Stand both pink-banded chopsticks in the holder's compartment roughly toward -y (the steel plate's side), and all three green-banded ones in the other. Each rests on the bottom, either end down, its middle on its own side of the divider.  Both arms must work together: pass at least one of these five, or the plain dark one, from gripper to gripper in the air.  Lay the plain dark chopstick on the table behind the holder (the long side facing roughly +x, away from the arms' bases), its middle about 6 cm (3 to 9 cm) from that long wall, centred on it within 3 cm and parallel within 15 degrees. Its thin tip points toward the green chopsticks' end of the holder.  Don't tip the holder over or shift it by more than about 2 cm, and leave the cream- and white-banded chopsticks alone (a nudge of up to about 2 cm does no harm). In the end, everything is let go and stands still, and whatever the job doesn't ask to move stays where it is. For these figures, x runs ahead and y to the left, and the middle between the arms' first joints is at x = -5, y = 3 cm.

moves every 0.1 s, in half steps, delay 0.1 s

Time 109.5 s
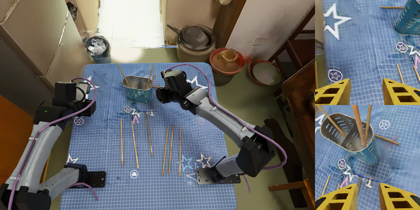C562 R506686360460576551591526534022 L426682346507580560599500489033

R567612380427536464500
R567618377425536462500
R565626379426536460500
R567634380423536457500
R561626391430534458500
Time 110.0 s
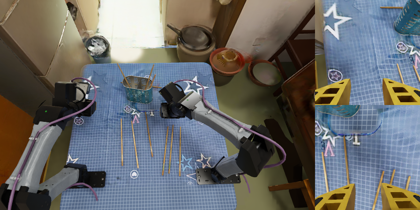C562 R513702342480595526598519507025 L426682346507580560599500489033

R555610399437530460500
R542580419451524469500
R534558434459518475500
R531540448468512480500
R528530453473506482500
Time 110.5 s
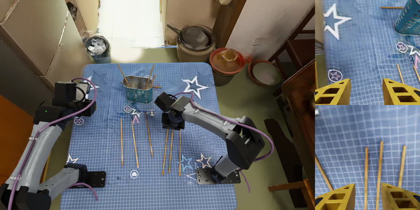C562 R517714334492599509599509490025 L426682346507580560599500489033

R526526457474502483500
R528526459474500483500
R528526459474500483500
R529526460474500483500
R526522463478500485500
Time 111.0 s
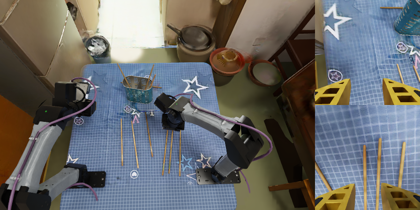C562 R518716333495600505599506489025 L426682346507580560599500489033

R523512471484500488500
R517504480489500491500
R512502486492500494500
R507500493
hold
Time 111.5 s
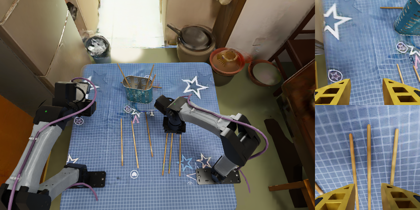C562 R521718329500600497599500489025 L426682346507580560599500489033

R500498503
R497498506
R497498506
R497498506
R497498506
R497498506
R497498506
R497498506
R497498506
R496496504
R496496504
R496498504
R496498504
R497498503
R497498503
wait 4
R493510507506500503500
R488522514508500506500
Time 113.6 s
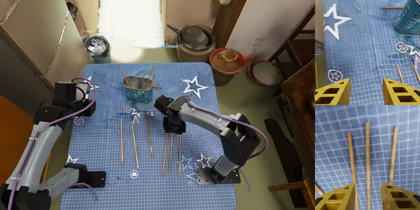C562 R520718329500600498599500489025 L426682346507580560599500489033

R492540510505502506500
R504558502501502501500
R516564491496502496500
R516558488496500496500
R513542491497500497500
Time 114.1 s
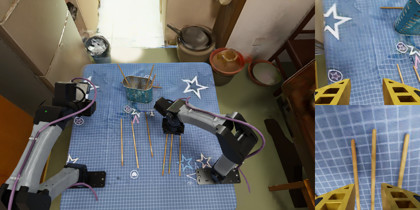C562 R519725330498600499599502489025 L426682346507580560599500489033

R513532491497502497500
R513524491
R513520491
R515518489
R515516489
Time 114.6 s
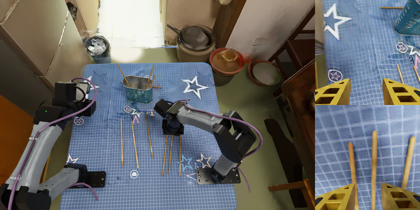C562 R519727330498600500599502489025 L426682346507580560599500489033

R516516488496500496500
R516516488496500496500
R515514489
R509508495
R503504500
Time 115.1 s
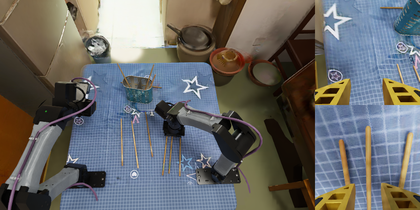C562 R521729328500600498599500489025 L426682346507580560599500489033

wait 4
R500502500
R499506501
R499510501
R499512501
R500512500
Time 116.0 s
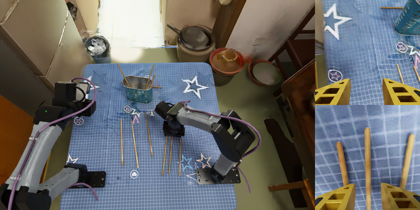C562 R521730329500600498599500489025 L426682346507580560599500489033

R499510501
R499510501
R499510501
R500508500
R500504500
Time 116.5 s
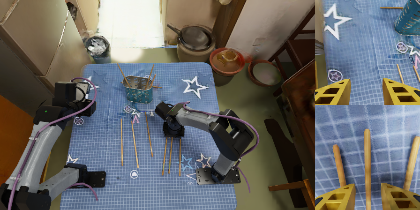C562 R521732329500600498599500489025 L426682346507580560599500489033

R500504500
R500504500
R500504500
R500504500
R500504500
R500504500
R500502500
R504498499
R503498500
hold
R503498497500500500476
R503498497500500500476
R504498499501500499491
R504498499
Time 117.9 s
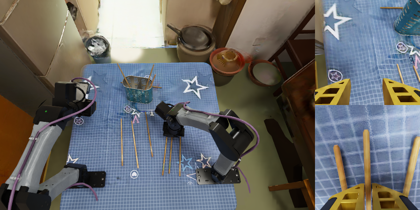C562 R521732329499600498599500488004 L426682346507580560599500489033

R504498499
R503498497
R515486487495500494498
R525474477491500490498
R519446483493500493498
R506420497500500497498
R489414512507500505498
R478420523511500509498
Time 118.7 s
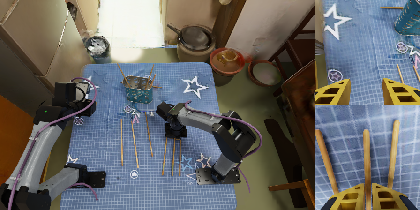C562 R523726327502600495599497488004 L426682346507580560599500489033

R485446516508500506498
R492464510
R494472508
R492472510
R489472512
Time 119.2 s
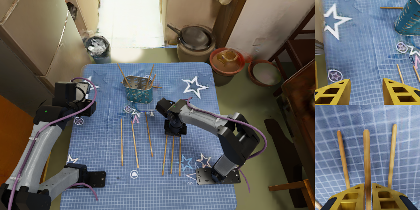C562 R522722327501600496599498488004 L426682346507580560599500489033

R491476511
R494484508
R500492503
hold
hold
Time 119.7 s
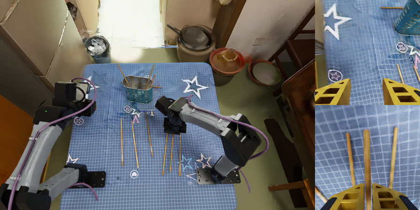C562 R521719328500600498599500488004 L426682346507580560599500489033

hold
hold
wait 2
R498490510506498497498
R499480520512496495498
R480450540524490497498
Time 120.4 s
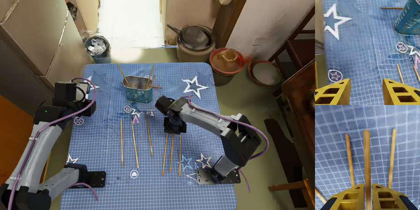C562 R521718330500600500599500488004 L426682346507580560599500489033

R465428553534484502498
R443402565544478506498
R431390570548474511498
R424384574550474511498
R423384575550474511498
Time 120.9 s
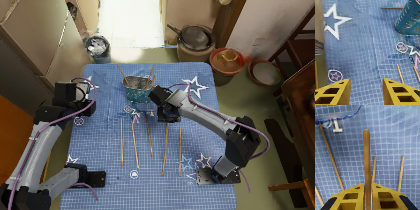C562 R508695345490595530599510501004 L426682346507580560599500489033

R421386577551474508498
R418392580551476508498
R412400585551476505498
R406406590552478507498
R399402597555480510498
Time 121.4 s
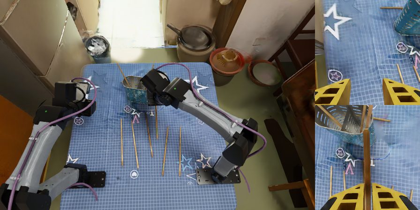C562 R496672356478582553597515517004 L426682346507580560599500489033

R393392600557480513498
R389386604562482514498
R386382606566484516498
R386390606567486515498
R384396605567488515498
